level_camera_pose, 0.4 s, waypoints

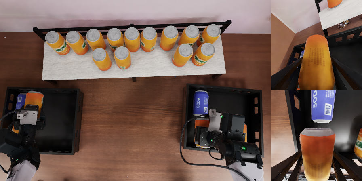R 265 745 -31, -8 98 17, 99 9 -9, 66. L -444 743 71, -18 47 86, 92 39 -2, 66. Camera 849, -1 98 19, 100 1 0
R566686242492598517599509491066 L389686268482547586592539498066

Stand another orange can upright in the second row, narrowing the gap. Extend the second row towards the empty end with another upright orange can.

R566685243493598518599509491025 L389685268481546587592540499024
